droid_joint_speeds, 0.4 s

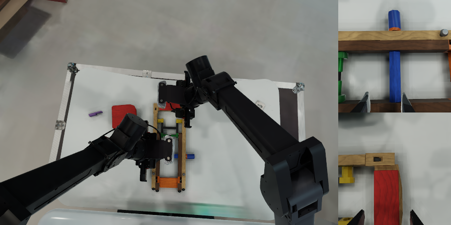R joints 27 136 102 -38 -25 -61, 417 -3 42, -1 49 -87, 100 4 1, 44. L joints -34 109 49 -6 26 48, 260 34 40, 1 -57 -82, -100 -5 3, 30. Camera 226 3 759, 22 1 -98, 7 -100 0

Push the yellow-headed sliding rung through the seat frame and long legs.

[0.00, -0.01, -0.01, 0.00, 0.00, 0.00, 0.50, 0.71, -0.18, 0.03, -0.46, 0.07, 0.49, 0.67]
